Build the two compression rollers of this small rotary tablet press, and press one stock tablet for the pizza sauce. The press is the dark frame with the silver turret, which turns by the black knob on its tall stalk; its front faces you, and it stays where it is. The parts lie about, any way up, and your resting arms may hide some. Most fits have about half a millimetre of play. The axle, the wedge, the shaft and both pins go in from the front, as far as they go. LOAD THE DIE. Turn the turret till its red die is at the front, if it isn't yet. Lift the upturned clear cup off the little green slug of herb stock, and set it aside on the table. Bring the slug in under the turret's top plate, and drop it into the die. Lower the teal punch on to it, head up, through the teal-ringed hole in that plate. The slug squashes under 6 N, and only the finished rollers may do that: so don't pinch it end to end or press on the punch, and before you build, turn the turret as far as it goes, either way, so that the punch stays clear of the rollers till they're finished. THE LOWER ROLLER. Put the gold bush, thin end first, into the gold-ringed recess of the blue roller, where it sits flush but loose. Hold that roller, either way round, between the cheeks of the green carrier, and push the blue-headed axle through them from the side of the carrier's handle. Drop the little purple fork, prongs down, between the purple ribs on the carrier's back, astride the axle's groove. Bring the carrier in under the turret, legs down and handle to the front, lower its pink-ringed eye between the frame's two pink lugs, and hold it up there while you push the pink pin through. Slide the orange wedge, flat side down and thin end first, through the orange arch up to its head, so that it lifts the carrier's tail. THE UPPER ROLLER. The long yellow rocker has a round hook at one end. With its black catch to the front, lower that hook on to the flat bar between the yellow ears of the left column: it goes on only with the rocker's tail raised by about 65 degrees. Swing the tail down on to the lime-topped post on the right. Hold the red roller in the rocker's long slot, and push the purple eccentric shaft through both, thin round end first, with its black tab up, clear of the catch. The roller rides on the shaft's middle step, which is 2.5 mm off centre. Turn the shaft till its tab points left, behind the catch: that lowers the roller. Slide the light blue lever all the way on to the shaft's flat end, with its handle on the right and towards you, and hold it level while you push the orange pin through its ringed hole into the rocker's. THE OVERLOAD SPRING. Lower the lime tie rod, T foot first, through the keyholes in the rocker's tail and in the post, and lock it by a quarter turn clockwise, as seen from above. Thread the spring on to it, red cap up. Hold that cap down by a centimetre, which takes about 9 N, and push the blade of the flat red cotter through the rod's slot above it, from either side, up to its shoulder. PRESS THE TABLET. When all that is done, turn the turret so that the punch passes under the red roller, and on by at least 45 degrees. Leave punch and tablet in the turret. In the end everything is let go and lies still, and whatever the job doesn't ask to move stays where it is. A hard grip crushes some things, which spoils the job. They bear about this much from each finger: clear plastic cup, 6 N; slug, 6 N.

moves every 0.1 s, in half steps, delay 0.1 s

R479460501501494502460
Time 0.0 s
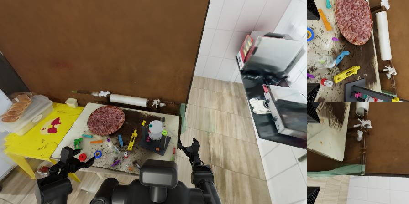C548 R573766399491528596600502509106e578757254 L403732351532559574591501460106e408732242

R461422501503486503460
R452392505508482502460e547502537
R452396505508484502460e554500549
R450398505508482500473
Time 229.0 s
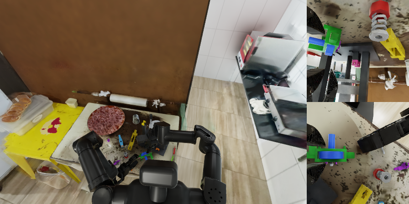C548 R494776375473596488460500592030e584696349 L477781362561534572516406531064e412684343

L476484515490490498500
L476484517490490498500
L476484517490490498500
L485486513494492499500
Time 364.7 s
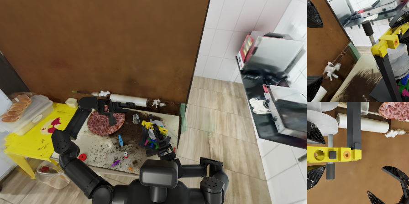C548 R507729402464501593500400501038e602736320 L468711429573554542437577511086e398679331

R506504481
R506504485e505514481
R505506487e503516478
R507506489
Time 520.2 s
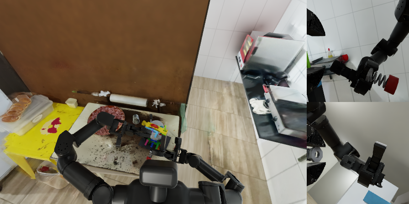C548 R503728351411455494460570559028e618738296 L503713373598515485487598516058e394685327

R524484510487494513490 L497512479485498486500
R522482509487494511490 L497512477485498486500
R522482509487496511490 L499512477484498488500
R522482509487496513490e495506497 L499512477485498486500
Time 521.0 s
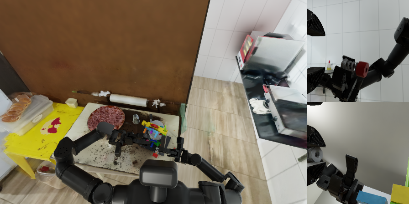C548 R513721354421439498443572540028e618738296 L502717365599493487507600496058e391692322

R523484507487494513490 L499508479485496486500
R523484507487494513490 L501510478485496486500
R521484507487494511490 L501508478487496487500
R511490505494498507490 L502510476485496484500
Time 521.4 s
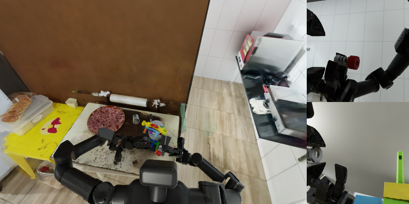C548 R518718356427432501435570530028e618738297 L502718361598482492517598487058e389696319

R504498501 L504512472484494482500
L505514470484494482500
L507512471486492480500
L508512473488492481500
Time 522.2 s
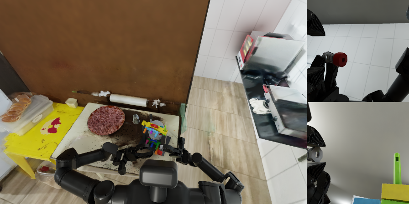C548 R519717356428430501433569529028e618738297 L504722352591458506542587474058e388703315

L510508482494496488500
L510506484494496488500
L511506486496496491500
L509504486496496491500
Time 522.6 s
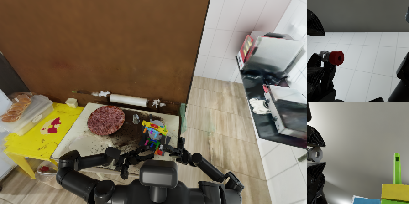C548 R519717356428430501433569529028e618738297 L505723349587452512550583473058e389706315

L507502489497498493500
L507504489497498495500
L506502491497496493500
L507502489497496493500
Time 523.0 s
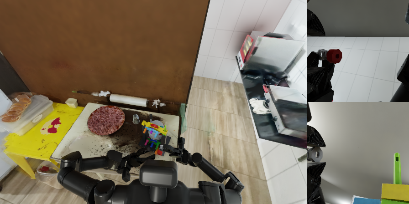C548 R519717356428430501433569529028e618738297 L506724348584448515554580473058e390709315

L506502491497498495500
L506502493497498495500
L506502493
L506502491499498496500
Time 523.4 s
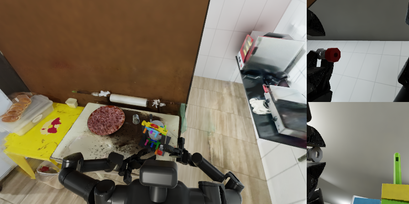C548 R519717356428430501433569529028e618738297 L507724347582446517557578473058e391711315

L504500493
L506500493499500496500
L505500495499498496500
L505502495497498495500
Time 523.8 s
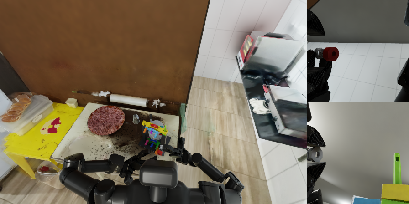C548 R519717356428430501433569529028e618738297 L508724346580443519560576474058e392712315

L504502493
L504502493499498496500
L503500495
L506502493499498496500
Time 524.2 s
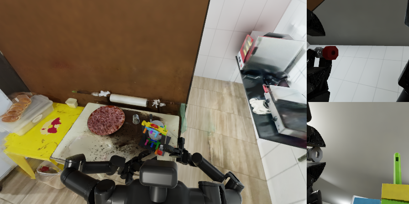C548 R519717356428430501433569529028e618738297 L508725345579442521562574474058e392713315

L505500495
L503500495
hold
hold
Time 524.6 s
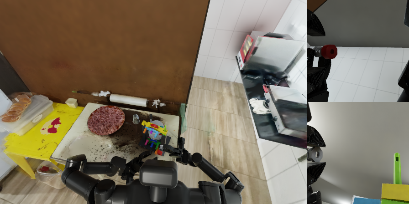C548 R519717356428430501433569529028e618738297 L509725344578441521563573474058e393715316

hold
L510492500499500498492
L520484503499498498492
L524480502498498500494
L524480503
L523480505
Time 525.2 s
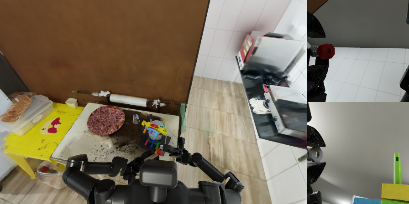C548 R519717356428430501433569529028e618738297 L512723344577441523564573474051e394715317

L516486504
L513486505
L517484506
L513486505500500498460
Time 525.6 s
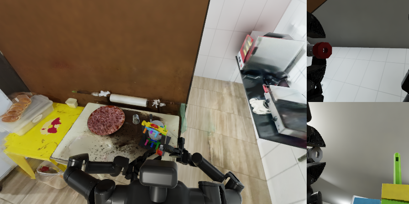C548 R519717356428430501433569529028e618738297 L516720345577441523564572474051e395716318

L506492501500500498460
L501496502500500500460
L501498502502500500469
L501498502502500500469
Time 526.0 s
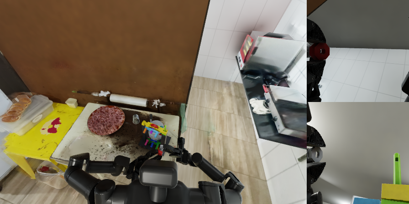C548 R519717356429430501433569529028e618738297 L517719345577440523564572474032e395716319

L500498502500500500469
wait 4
R498500500500498500514
R498500500500498500514
R499500498500500500512
R501500502500502500505
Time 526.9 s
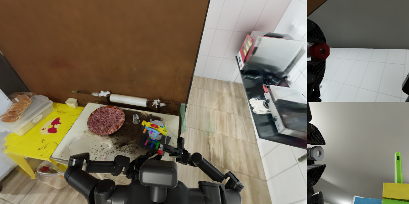C548 R519717356428430501433569528037e618738297 L517719346577440523564572474032e395716319

R503500503
R503498503
hold
R510506500
R518516500
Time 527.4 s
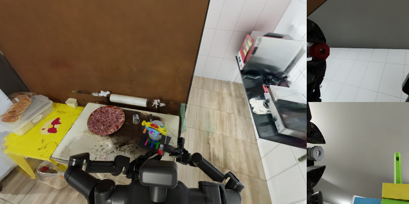C548 R519717356429430501433569529040e618738297 L517719346577440523564572474032e395716319

R520524501
R521524499
R517522498
R514524501499502496524
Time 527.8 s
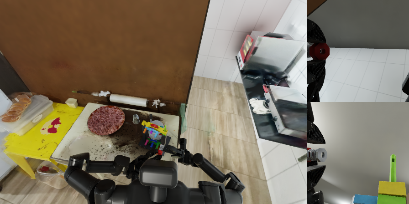C548 R524721356429430501433568529040e619737296 L517719346577440523564572474032e395716319

R514526503498506489524
R516528504499508487518
R518526502498508489507
R514522501500506490500
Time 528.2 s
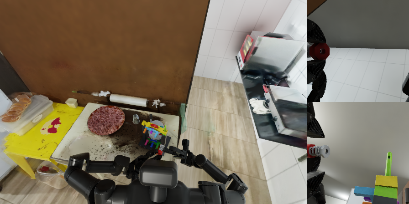C548 R527726357425435505439573531062e622735294 L517719346577440523564572474032e395715319

R509522504499510485500 L504494509494504507490
R507522506500512482500 L506486518489506514490
R509522504498512481500 L505478524489508514490
R507516504499510485500 L502480517491506510490
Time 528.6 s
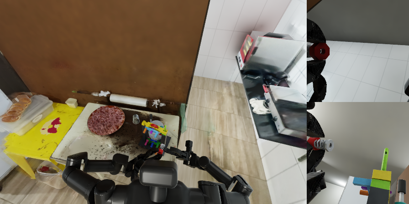C548 R529731358418444511450579535063e625731290 L518718348581447524558574467032e394713318

R505514503499510485500 L504480519491506510490
R505518505500512484500 L505480522487508513490
R507520506500514482500 L505476524487508513490
R505516503499510487500 L502478517491506510490
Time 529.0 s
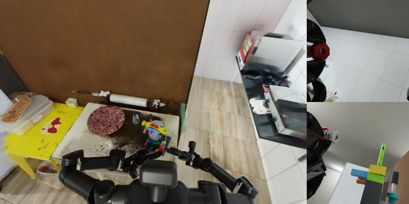C548 R530734360413454518463584539063e629727287 L519715352587457524549575456032e391707317

R506514501499510487500 L502478517491506510490
R507518506500512484500 L505480522489508514490
R507520506498514481500 L505476524489508514490
R505516503499510485500 L504478519491506510490
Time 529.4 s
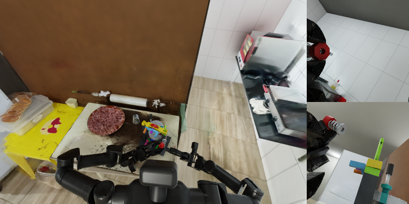C548 R531738361410464526476588541063e633722284 L520712356592468523539575447032e389703316

R504516501499508485500 L504478517491506510490
R505520505500512482500 L504478519489508514490
R507520504500514482500e513476478 L503476523489508514490
R504516499499510485500e508484483 L504478519491506510490
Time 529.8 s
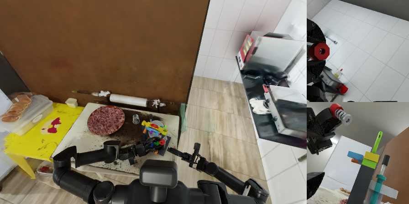C548 R532742363409475534491590542063e635717281 L521709359596479520529573438032e388699315

R506516501499510487500 L504480519491506510490
R507518506500512484500 L505480522489506514490
R505522503498512481500 L504478526489506514490
R504516501499508485500 L504480517493506511490
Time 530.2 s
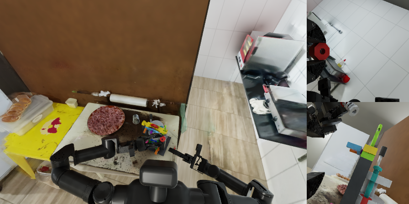C548 R534746364410486542505591542063e637713278 L522706363598489517519569430032e387695316

R504516501499508485500 L503480521491506512490
R505518505500512482500 L505480524489508514490
R505520503500514482500 L504476526489508514490
R504514499499510487500 L505482522491506510490
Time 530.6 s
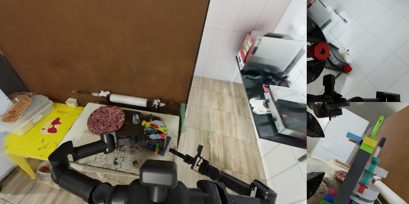C548 R535749366413497549520589541063e639708277 L522703367599500511509564423032e388691317

R504516499499508487500 L505480522491506512490
R505522503498512481500 L505482522488506516490
R505522503498514481500 L506476526488508516490
R500514498499508487500 L506482520491506510490
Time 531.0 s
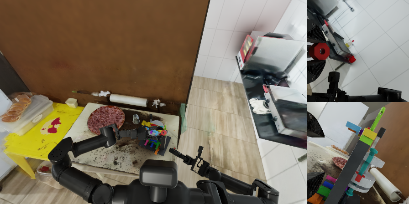C548 R537753367418507557534586538063e640704277 L523700370599511505498556417032e389688320

R502518499499508485500 L505482522491504510490
R507522504498512481500 L505484524486508515490
R505522503498514481500 L506478528488510516490
R502514500499508487500 L503482521493504511490
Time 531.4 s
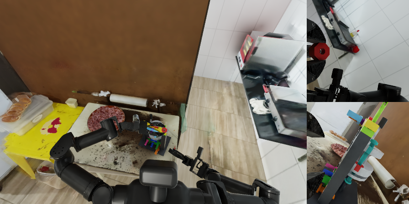C548 R538757368424517563547581534063e640703277 L524698374598520498488547413032e393683325

R502514500499508487500 L503486521491504510490
R507522504500514482500 L505486522486508515490
R505522503500516482500 L508482528486508517490
R503524503498516481500 L507482530486510517490
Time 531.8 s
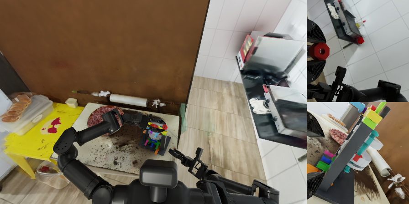C548 R540761370433526570560574530063e640704276 L525696378595530491479538410032e397679330

R505524505499516479500 L507486532483510519490
R503520505498514481500 L507488530484508517490
R503520505498514481500 L508492528486508515490
R505520505499514479500 L507498530483508519490
